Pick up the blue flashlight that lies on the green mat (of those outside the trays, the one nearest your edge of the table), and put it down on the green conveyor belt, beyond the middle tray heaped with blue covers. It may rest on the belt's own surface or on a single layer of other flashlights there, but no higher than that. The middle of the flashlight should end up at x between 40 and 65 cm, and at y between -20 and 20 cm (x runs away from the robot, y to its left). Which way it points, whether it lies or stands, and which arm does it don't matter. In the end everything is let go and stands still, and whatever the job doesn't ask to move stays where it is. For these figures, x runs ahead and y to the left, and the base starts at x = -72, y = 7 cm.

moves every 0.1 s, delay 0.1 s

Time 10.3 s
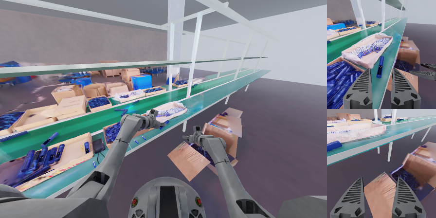C529 R556663406500566575600500500119e550603262 L495630415535563570589499455079e429595282 E500530

B506521481
B506521480
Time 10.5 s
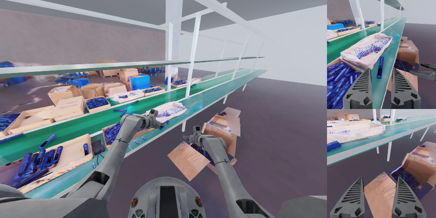C529 R556663406500566575600500500119e550603262 L495630415535563570589499455079e429595282 E500530

B505521480
B505521480
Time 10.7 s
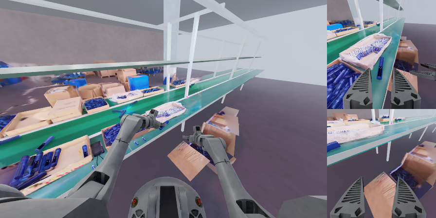C529 R556663406500566575600500500119e550603262 L495630415535563570589499455079e429595282 E500530

B505522481
B506522481
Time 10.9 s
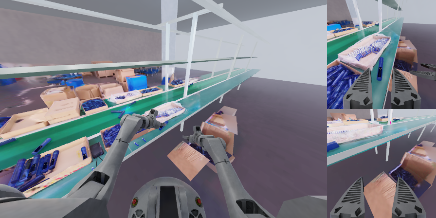C529 R556663406500566575600500500119e550603262 L495630415535563570589499455079e429595282 E500530

B506522481
B506522481
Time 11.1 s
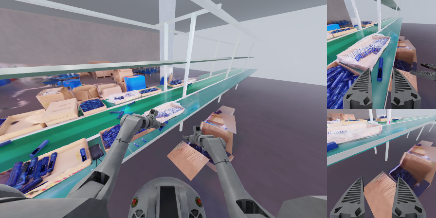C529 R556663406500566575600500500119e550603262 L495630415535563570589499455079e429595282 E500530

B506522481
B505522481
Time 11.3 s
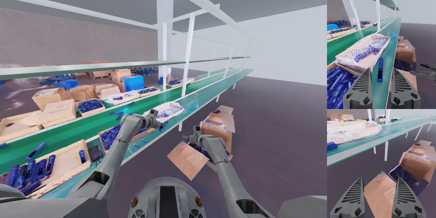C529 R556663406500566575600500500119e550603262 L495630415535563570589499455079e429595282 E500530

B504517486
B502512492
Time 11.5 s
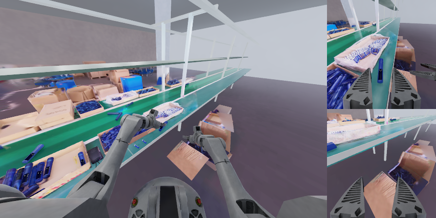C529 R556663406500566575600500500119e550603262 L495630415535563570589499455079e429595282 E500530

B501508496
hold
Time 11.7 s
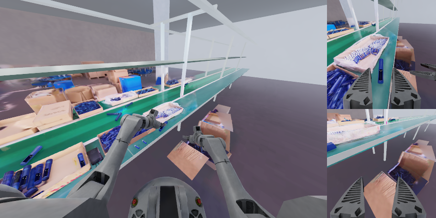C529 R556663406500566575600500500119e550603262 L495630415535563570589499455079e429595282 E500530

hold
hold
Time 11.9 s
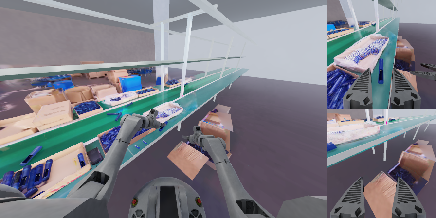C529 R556663406500566575600500500119e550603262 L495630415535563570589499455079e429595282 E500530

hold
hold
L502504503499500500465
